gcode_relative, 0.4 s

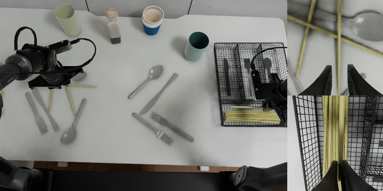R 239 -412 81, -9 1 -100, 100 1 -9, 3. L 307 257 75, 8 2 -100, 36 -93 1, 17. Camera -1 -1 845, 33 -1 -94, 1 -100 2

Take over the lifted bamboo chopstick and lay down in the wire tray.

T1 G91 G1 X0.4 Y-0.3 Z0.6 A0.0 B0.0 C0.0 S0.0
T2 G91 G1 X0.0 Y0.0 Z0.0 A0.0 B0.0 C0.0 S16.5
